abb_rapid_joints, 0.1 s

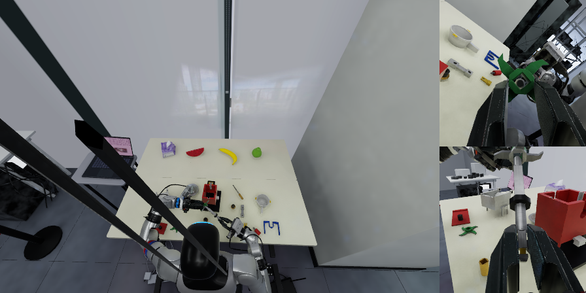R joints 11 -22 1 -36 25 8 49, 208 -45 139, 50 86 6, 86 -50 3, 10. L joints -49 58 -17 1 -77 60 -61, 256 46 201, -7 -99 -9, -78 0 62, 22. Camera -76 -66 1005, 67 3 -74, 1 -100 -3
T_ROB_R: MoveAbsJ [11.1,-21.6,0.7,-35.9,24.9,8.0,49.0], vmax, fine, tool0;
T_ROB_R: g_MoveTo 9.5;
T_ROB_L: MoveAbsJ [-49.4,58.5,-16.7,1.4,-76.8,60.0,-60.9], vmax, fine, tool0;
T_ROB_L: g_MoveTo 21.8;

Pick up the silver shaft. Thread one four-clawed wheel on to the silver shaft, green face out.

T_ROB_R: g_MoveTo 0.0;
T_ROB_L: MoveAbsJ [-48.2,57.6,-16.6,-0.3,-77.0,59.5,-59.6], vmax, fine, tool0;
T_ROB_L: g_MoveTo 20.5;
